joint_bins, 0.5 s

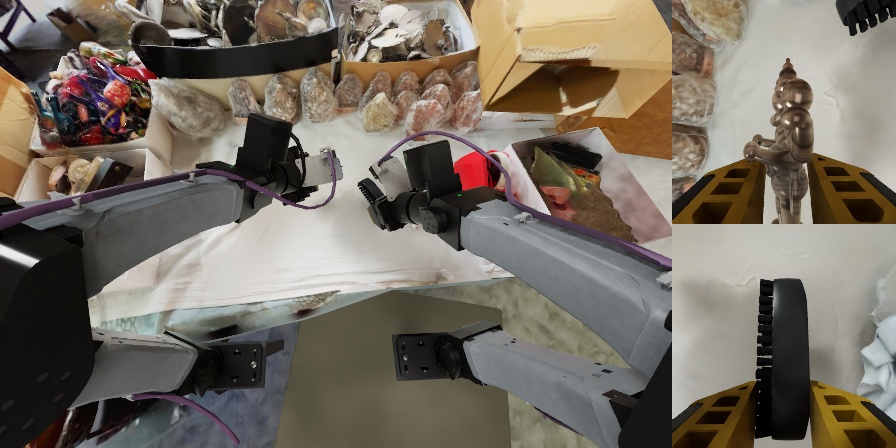R joints 15 80 37 -16 -9 -11, 299 -124 60, 45 28 -85, 48 -88 -3, 30. L joints -24 96 50 -2 10 56, 373 31 81, 54 -43 -73, -84 -23 -49, 25. Camera 55 -2 568, 38 -3 -93, -4 -100 2

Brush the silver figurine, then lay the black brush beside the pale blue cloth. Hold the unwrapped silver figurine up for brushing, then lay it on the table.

128 142 116 154 128 128 64 124 138 118 150 120 131 39
